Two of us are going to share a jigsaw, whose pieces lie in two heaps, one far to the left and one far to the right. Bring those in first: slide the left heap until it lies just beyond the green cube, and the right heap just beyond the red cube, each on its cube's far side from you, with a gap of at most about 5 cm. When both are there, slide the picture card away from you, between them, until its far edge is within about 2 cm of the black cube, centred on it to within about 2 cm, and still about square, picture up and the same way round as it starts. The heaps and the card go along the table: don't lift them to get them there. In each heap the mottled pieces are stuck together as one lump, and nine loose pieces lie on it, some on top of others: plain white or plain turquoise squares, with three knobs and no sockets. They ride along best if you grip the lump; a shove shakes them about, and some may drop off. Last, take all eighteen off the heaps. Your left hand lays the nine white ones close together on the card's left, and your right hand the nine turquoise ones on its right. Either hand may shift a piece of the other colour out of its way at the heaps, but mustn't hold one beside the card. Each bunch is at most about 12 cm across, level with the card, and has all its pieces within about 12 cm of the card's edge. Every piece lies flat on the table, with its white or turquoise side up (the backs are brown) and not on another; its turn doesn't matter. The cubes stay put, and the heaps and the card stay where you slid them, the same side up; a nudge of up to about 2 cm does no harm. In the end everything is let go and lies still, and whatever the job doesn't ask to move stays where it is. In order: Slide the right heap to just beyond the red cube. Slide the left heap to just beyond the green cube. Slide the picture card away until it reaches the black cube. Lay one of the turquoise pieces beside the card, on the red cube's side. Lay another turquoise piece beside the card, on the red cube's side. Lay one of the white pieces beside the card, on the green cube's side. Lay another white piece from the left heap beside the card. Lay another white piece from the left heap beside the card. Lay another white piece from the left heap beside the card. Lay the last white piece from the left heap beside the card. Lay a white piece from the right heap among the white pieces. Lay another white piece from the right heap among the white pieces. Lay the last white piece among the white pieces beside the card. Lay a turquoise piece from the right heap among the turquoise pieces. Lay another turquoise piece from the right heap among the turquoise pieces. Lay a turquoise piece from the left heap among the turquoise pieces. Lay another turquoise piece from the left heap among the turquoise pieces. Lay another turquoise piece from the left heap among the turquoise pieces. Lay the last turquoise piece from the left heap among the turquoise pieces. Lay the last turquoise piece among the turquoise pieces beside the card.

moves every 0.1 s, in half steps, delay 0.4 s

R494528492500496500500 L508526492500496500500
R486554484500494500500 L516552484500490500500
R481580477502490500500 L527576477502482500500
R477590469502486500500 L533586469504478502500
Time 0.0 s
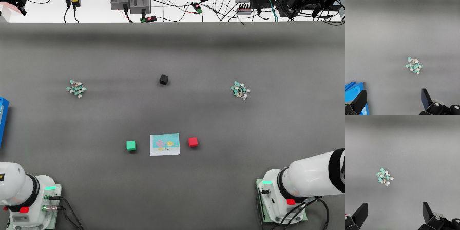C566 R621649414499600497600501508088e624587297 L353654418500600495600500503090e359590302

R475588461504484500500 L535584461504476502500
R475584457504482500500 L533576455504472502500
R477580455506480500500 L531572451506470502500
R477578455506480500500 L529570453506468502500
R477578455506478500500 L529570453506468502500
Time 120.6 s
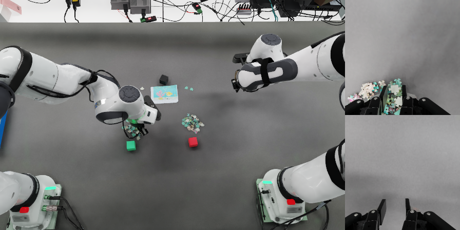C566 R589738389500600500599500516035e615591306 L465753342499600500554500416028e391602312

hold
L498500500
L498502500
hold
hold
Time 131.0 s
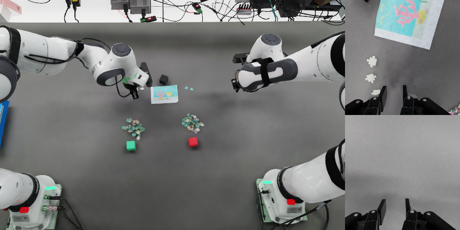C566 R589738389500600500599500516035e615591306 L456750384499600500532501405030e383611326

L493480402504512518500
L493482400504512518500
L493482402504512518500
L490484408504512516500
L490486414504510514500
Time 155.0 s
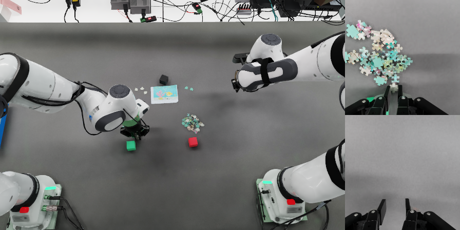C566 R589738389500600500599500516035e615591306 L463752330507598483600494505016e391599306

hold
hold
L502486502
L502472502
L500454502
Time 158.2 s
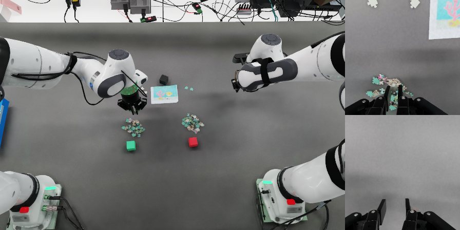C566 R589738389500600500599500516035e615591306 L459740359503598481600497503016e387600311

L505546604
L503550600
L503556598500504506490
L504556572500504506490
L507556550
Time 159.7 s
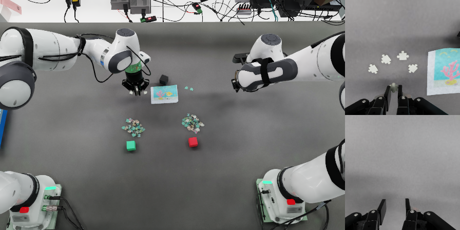C566 R589738389500600500599500516035e615591306 L460747388502598479600498501016e390616327

L504538518504502504490
L504538518504502504490
L504536518504502504514
L504536518504502504509
L506532516504502504509
L506524512
L506512508
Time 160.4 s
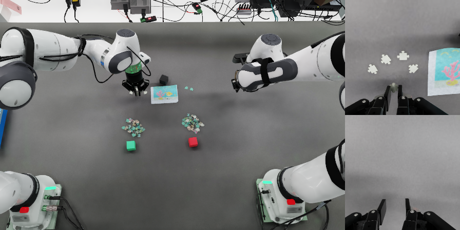C566 R589738389500600500599500516035e615591306 L459748388502598479600499501016e391617328

L504502504
L500494502
L498492500
L496492498
L494494496
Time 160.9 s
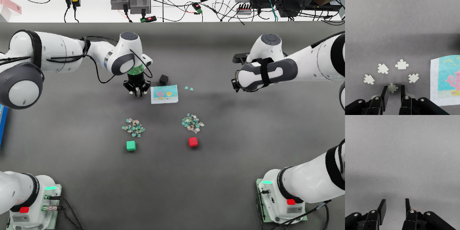C566 R589738389500600500599500516035e615591306 L460753390500598480600500499025e392621330

L516478484
L541462471
L563458458
L578458444502502500500
L580464436
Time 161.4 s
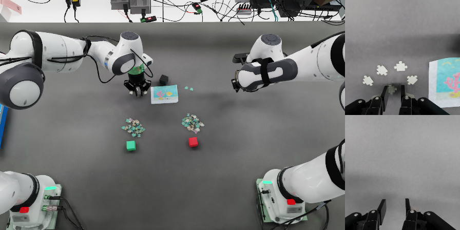C566 R589738389500600500599500516035e615591306 L461753390500598481600500500025e393621329

L553474451
L549480453502502504500
L549482455
L559484450502502504500
L547484459
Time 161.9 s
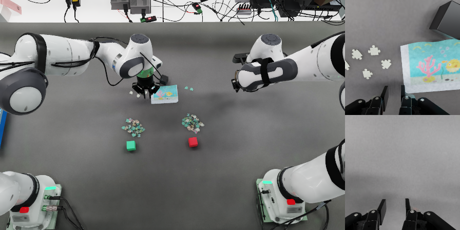C566 R589738389500600500599500516035e615591306 L474748384501599483600499500025e397620326

L551488455502502504500
L555490455502502504500
L563492450504502506500
L549496461
L555500459502502506500
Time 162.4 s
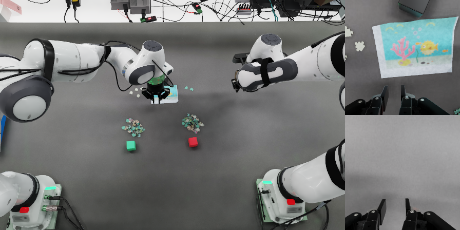C566 R589738389500600500599500516035e615591306 L485746376500599486600500499025e402620322

L559504460502502506500
L567508458502502506500
L553510467
L557512466502502506500
L561514466502502506500
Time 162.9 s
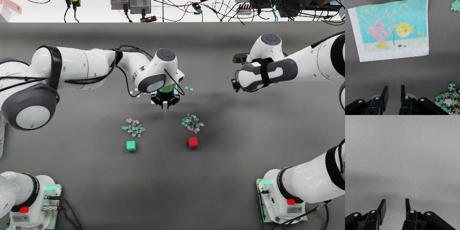C566 R589738389500600500599500516035e615591306 L497744366498599490600502498025e408620318

L569512460504502506500
L553512469
L557514466502502504500
L561514464502502506500
L569516460502502506500
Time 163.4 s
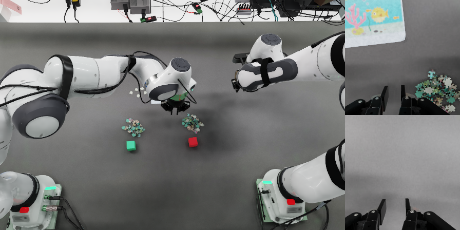C566 R589738389500600500599500516035e615591306 L508744359496600493600503497025e414624315

L555514469
L557518470
L551520473500500504500
L549520475
L545520477
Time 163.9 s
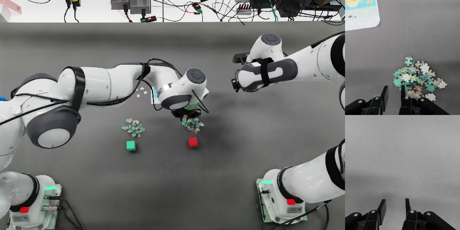C566 R589738389500600500599500516035e615591306 L521745350495600497600505496025e422630311

L539518479500500504500
L530518485
L524518489
L518518492
L514518494
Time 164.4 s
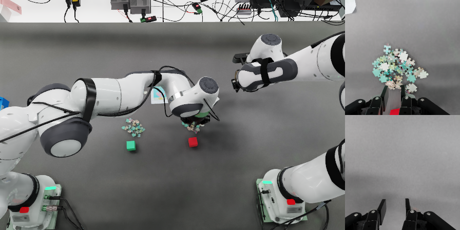C566 R589738389500600500599500516035e615591306 L529746345495600497600505495025e427637308

L512518494
L510518494
L510518494
L506514496
L502512498
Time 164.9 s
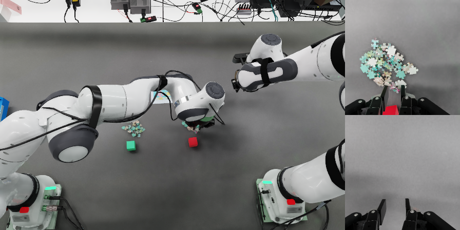C566 R589738389500600500599500516035e615591306 L534749342495600498600505495025e430642306

L498510500
L496508500
L496506500
L496506500
L498506500
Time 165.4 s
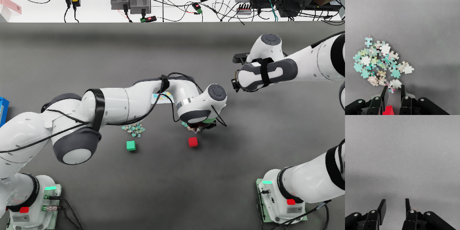C566 R589738389500600500599500516035e615591306 L536750341495600498600505495025e431645305

L500506500
L500504498
hold
hold
hold
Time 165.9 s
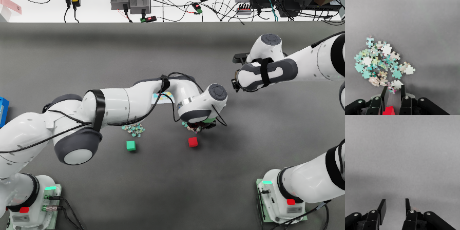C566 R589738389500600500599500516035e615591306 L535750341493600498600507496025e432646305

hold
L500498500e500500500
L500502500e500504500
L500504500e502506500
L500504500e502506500
L500504500
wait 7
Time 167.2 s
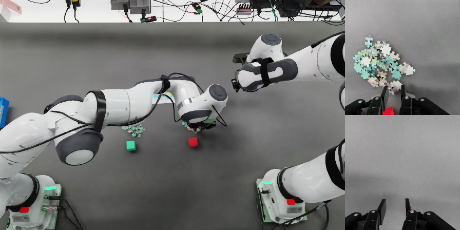C566 R589738389500600500599500516035e615591306 L535751341493600497600507496025e432647305

hold
L506498506500504500500
L510496510
L508496508
L506504504
L502512500
L498516498
L498514500
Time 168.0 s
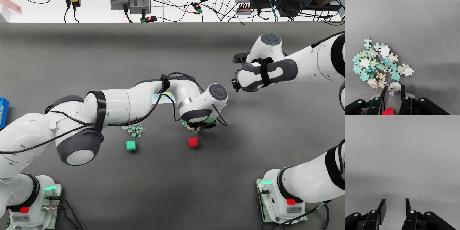C566 R589738389500600500599500516035e615591306 L536751342493600497600507494025e432648305

L500510500
L502506502
L502504502
L502504502
hold
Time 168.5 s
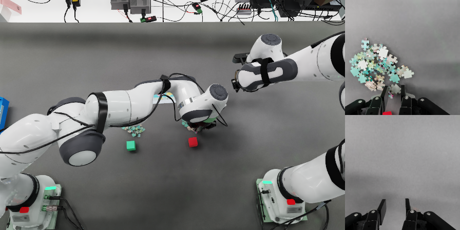C566 R589738389500600500599500516035e614591306 L536753342492600497600507494025e433651305

hold
hold
hold
hold
L502504502
L500504502
L500502502
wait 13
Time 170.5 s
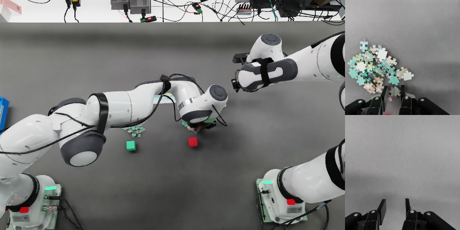C566 R589738389500600500599500516035e614591306 L536754343493600497600507494025e433651305

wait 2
L500502498500500500492
L500502498500500500492
L500502498500500500492
L498502496
L498502496
L498502496
L498502496
L498502496
L498502496
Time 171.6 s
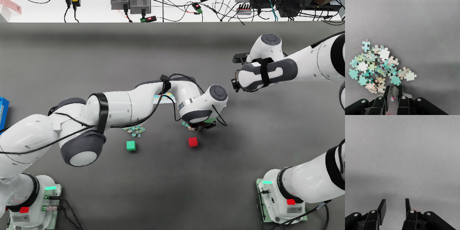C566 R589738389500600500599500516035e614591306 L536754343493600498600507494017e433651305

L498502496
L500494496
L500486496
L500468490
L500450484
L501440474
L497432468
L493440474
L490454482
L488466490
L490474494
L492478496498494502500
L492476498500494502500
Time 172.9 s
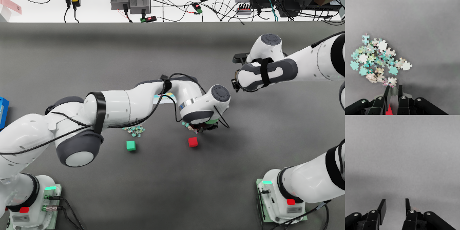C566 R589738389500600500599500516035e614591306 L538748339494600498599506492017e432647304

L494476498
L492480498
L492488498
L492496498
L494502498
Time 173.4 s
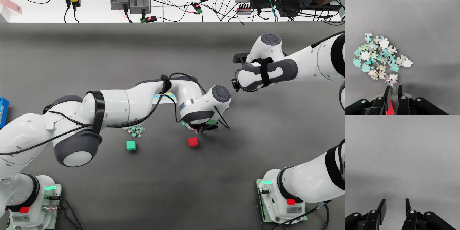C566 R589738389500600500599500516035e614591306 L537747339494600498600506493017e432645304

L498504498
L500504498
hold
L504500498
L504500498
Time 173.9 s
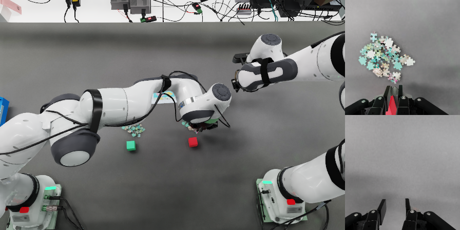C566 R589738389500600500599500516035e614591306 L536744339492600498600507494017e431643304

L504500498
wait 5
L478500515498502498500
L451502531498504498500
L439502536498506498500
L421498542500512496500
L411494542500518496500
L403494539500524496500
L419492526500522498500
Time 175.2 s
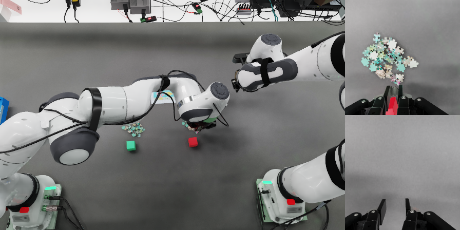C566 R589738389500600500599500516035e614591306 L534745340492600497600508495017e430641305

L419494526502524496500
L419494528502526494500
L411496534504530494500
L425496528504526496500
L421496532504528496500
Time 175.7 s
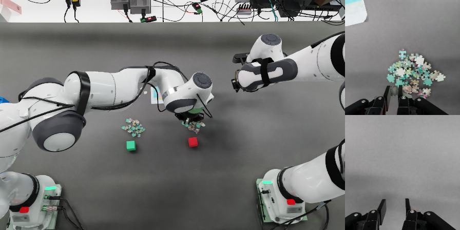C566 R589738389500600500599500516035e614591306 L520746349493600496599507487017e422631310

L419496536504532494500
L413496542506534494500
L427496534506528494500
L423494536506528494500
L421494536506532494500
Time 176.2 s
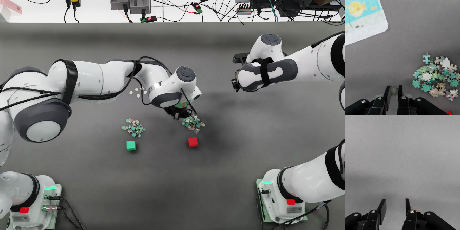C566 R589738389500600500599500516035e614591306 L506746356495600496596504473017e414622314

L413494540506536494500
L429494532506528496500
L425494534506528496500
L425494536506528494500
L417494540506532494500
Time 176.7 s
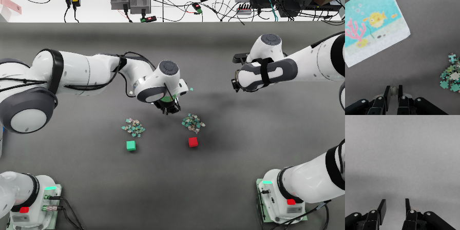C566 R589738389500600500599500516035e614591306 L494746362496600496592502461017e407617316

L431494532506526494500
L427494534506524496500
L425494536508522496500
L419496540508524496500
L433494530506520496500
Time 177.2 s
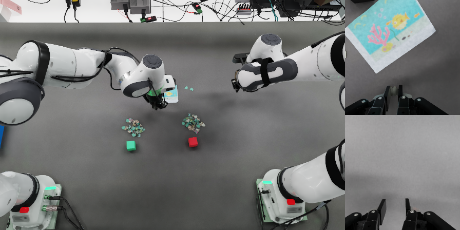C566 R589738389500600500599500516035e614591306 L480747370498600497585500448017e399613319

L429496532506516496500
L427496536506512496500
L419498540506510496500
L435496532506508498500
L433502534506508498500
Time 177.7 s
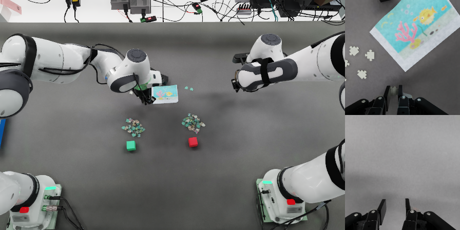C566 R589738389500600500599500516035e614591306 L468748377499600497581499441017e392610321

L431508536506508498500
L447506527508510498500
L461508519508508498500
L480508509508508498500
L492508506506510498500
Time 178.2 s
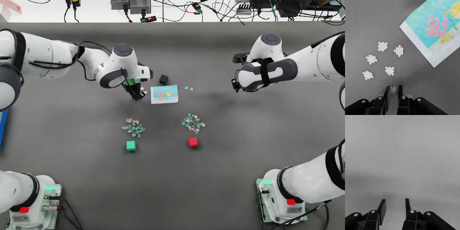C566 R589738389500600500599500516035e614591306 L455749384499600497580499441017e387609323

L496508506506510498500
L496510508506510500500
L496512508508508498500
L498512508506508498500
L498514508506508498500
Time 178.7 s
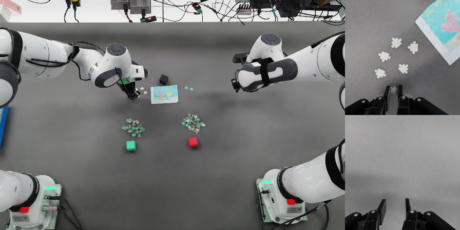C566 R589738389500600500599500516035e614591306 L450751385500600497580498441017e385609323

L498514510506508500500
L498514510506508498500
L500514510506508498500
L500514510506508498500
L500514510506508498500
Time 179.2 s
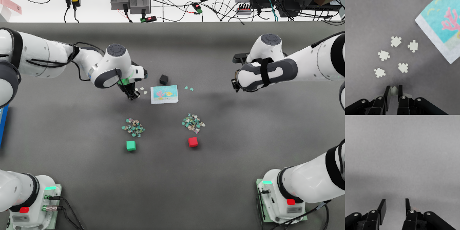C566 R589738389500600500599500516035e614591306 L450752385499600497580499440017e385609324

L500514512506508498500
L500514508506506498507
L502510506504504500507
L502506502502502500507
hold
L502496502
L500496502
L500496504
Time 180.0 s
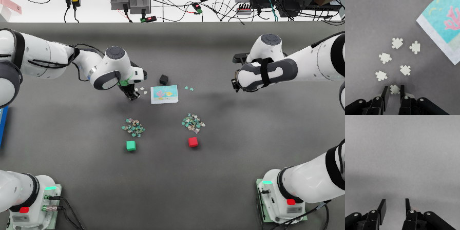C566 R589738389500600500599500516035e614591306 L450754386500600500578500438024e385610324

L500496504
L500496502
L500496502
L522478493
L547460481500502500500
L571456468498508500500
L583458456496512502500
L585462450496514504500
L561472462496508504500
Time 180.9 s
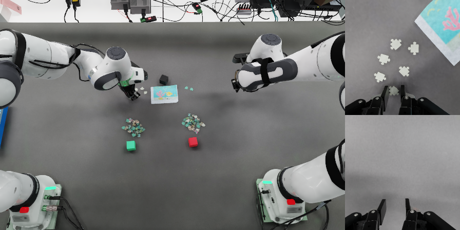C566 R589738389500600500599500516035e614591306 L452753386501600501578500437024e386610324

L559480464496512504500
L563486464494514504500
L573490460494520502500
L561496468494516502500
L567502468494520502500
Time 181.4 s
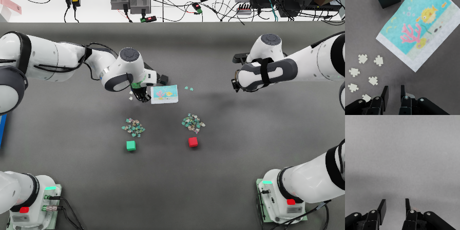C566 R589738389500600500599500516035e614591306 L467747380501600501571500429024e391610321

L571508468492524502500
L583508464492528502500
L569508472492522502500
L573510470494522502500
L575510470494524502500
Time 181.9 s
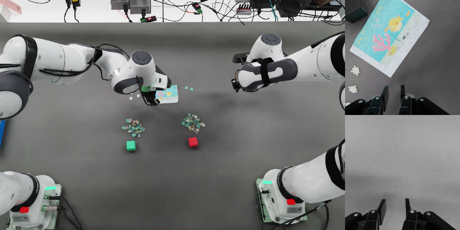C566 R589738389500600500599500516035e614591306 L479745373501600500562499421024e395612320

L585510464494526502500
L569508472494520502500
L573510470492520502500
L575512470492522502500
L585512466492524500500
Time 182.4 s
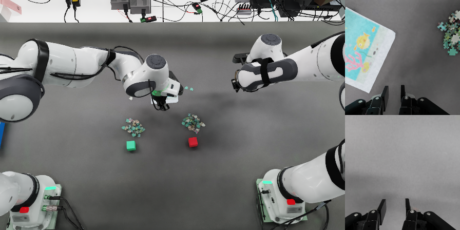C566 R589738389500600500599500516035e614591306 L491745368501600499550498413024e400616321

L569512474494518500500
L569514472494514500500
L565516474494512502500
L563514474494512502500
L559514476494510502500
